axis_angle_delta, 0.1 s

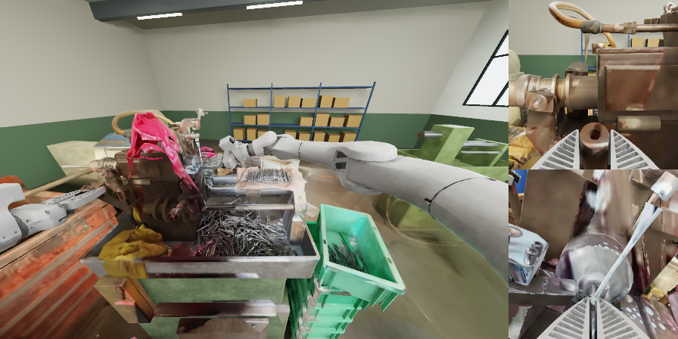R 682 265 68, 17 91 -38, 91 1 42, 4. L 459 576 76, 99 0 -15, 0 -100 -1, 29. Base. Camera 57 24 359, 89 1 -45, 1 -100 0

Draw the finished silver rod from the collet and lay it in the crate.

right position: 0.0 -1.2 0.0; rotation: 0.74 0.65 0.19 0.1; gripper: 0.0
left position: 0.0 0.0 0.0; rotation: -0.40 0.76 0.50 0.1; gripper: 0.0
base: 0.0 0.0 0.0
